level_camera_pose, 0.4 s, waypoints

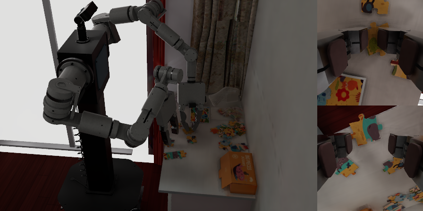R 73 1244 1500, 17 98 9, 49 -17 86, 81. L 190 1271 1608, 2 94 -34, -100 0 -7, 28. Camera 1284, 0 56 83, 100 0 0
R518811625517598509549483586081 L547818652502594466400500493028

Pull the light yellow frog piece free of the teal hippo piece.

R518812627500600501526499596101
